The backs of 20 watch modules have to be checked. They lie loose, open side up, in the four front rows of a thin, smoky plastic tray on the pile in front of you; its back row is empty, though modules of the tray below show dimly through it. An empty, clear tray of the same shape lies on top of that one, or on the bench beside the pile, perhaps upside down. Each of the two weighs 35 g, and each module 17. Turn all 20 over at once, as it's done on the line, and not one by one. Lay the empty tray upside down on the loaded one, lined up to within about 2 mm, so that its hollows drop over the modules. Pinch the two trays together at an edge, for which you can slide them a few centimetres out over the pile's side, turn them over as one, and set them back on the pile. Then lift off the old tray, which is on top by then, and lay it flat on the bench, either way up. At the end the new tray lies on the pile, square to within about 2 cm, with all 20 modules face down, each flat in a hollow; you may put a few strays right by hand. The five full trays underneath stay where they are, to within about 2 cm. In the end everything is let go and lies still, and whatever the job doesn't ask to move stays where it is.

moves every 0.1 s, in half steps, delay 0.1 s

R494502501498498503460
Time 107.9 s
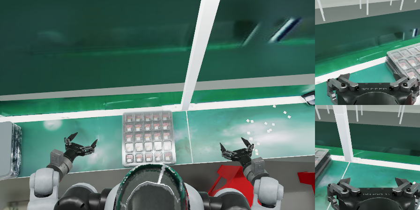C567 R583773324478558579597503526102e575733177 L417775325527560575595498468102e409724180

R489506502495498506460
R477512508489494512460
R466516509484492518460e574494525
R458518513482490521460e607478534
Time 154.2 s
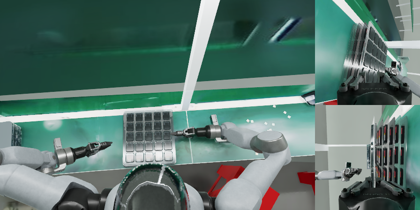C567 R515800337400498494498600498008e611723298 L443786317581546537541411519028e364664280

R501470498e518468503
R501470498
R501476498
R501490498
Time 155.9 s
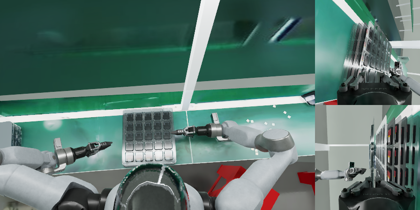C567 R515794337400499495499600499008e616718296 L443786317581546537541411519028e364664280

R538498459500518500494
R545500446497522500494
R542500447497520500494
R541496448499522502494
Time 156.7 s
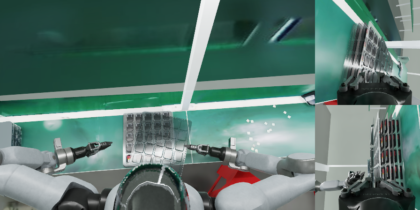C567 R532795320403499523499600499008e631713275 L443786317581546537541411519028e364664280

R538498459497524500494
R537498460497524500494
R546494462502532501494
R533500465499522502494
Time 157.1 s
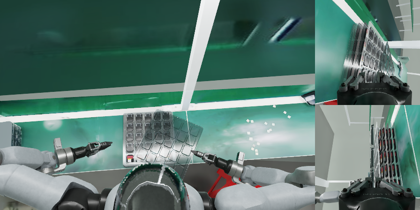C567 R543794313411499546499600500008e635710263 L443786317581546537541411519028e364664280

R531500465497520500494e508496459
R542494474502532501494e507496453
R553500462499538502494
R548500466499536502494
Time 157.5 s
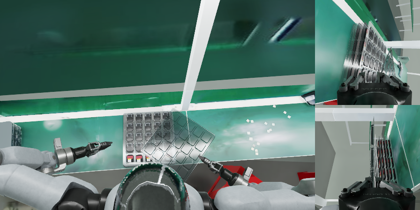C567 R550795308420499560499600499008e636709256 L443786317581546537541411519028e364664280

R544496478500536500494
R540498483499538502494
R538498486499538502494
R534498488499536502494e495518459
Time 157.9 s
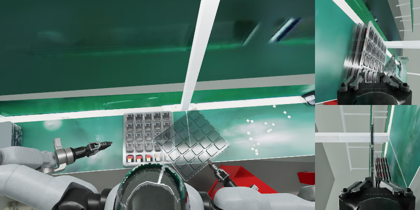C567 R562795303443500582499600499008e636711250 L443786317581546537541411519028e364664280

R526496492500536503494e493522452
R524496498502540501494
R516496499502538501494
R512496501500538503494
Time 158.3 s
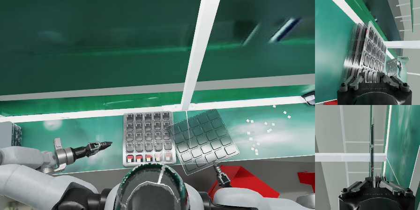C567 R568795303467500594499600500008e634717241 L443786317581546537541411519028e364664280

R513512500499534502494
R508528499499528502494
R507550500500520500494
R504566501500514500494e457558448
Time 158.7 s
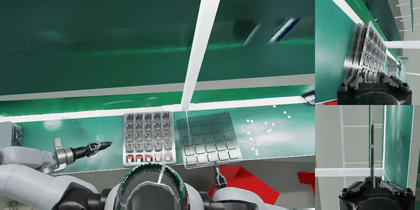C567 R571801302487501599498600499008e629724231 L443786317581546537541411519028e364664280

R502554501500508500494e463542453
R506554499500506500494
R504560501500506500494
R500552503e462536464
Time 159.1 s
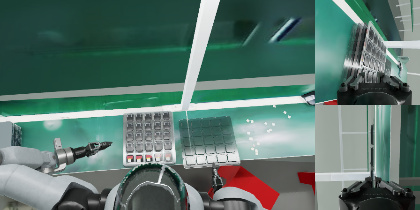C567 R571813302491501600497600498008e622733224 L443786317581546537541411519028e364664280

R499536504e465524459
R508526499
R506520499
R502510501
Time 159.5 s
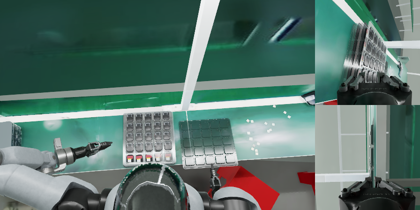C567 R571818302492501600498600499007e617737219 L443786317581546537541411519028e364664280

R500508503e482502467
R500504503501500498514e485500466
R507502500500504497511
R503500500500502500509
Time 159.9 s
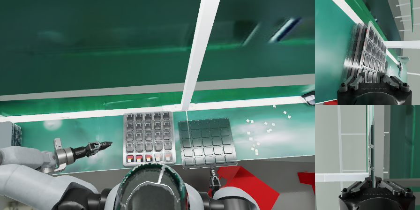C567 R571820302492501600499600499016e615738216 L443786317581546537541411519028e364664280

hold
hold
hold
hold
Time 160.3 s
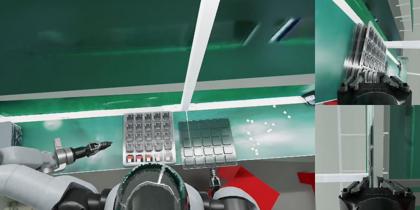C567 R571819302492501600498600499017e614738215 L443786317581546537541411519028e364664280

R501498498
R501500496
R501500486
R501500478e486492462
R500500473e481490451
R508502469
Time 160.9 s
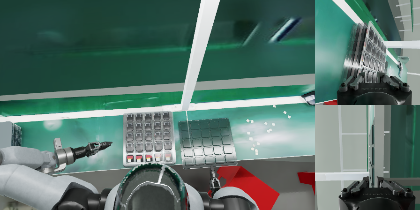C567 R571819299492500600498600500017e613738212 L443786317581546537541411519028e364664280

R507490468498500499513
R504480468498500499513
R504460468500500500510e505462459
R501448468e506452452
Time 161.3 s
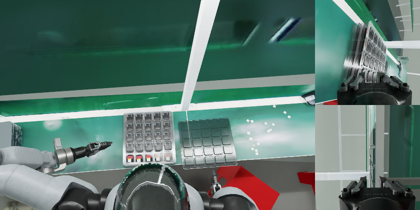C567 R571815292492501600498600499030e613733206 L443786317581546537541411519028e364664280

R507448470
R504448475
R502460484
R500474490e493474470
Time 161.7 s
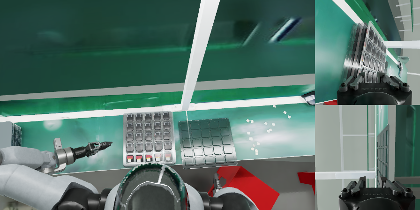C567 R572806287492501600498600499030e615725200 L443786317581546537541411519028e364664280

R500488497e487484470
R506496499
hold
hold
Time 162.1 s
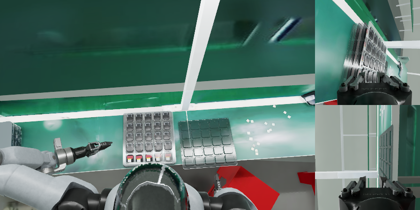C567 R573804286492501600498600499030e614723197 L443786317581546537541411519028e364664280

hold
hold
hold
hold
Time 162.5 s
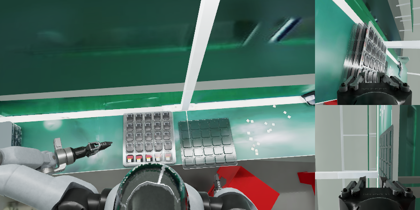C567 R572804286493501600498600499030e614723197 L443786317581546537541411519028e364664280

hold
hold
hold
hold
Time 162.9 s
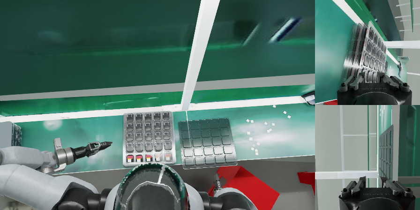C567 R572804286493501600498600499030e614723197 L443786317581546537541411519028e364664280

hold
hold
hold
hold
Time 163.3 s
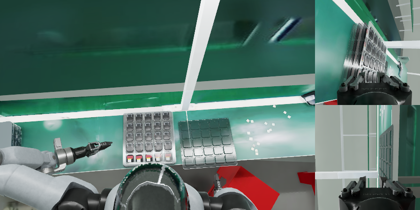C567 R572804286492501600498600499030e614723197 L443786317581546537541411519028e364664280

done
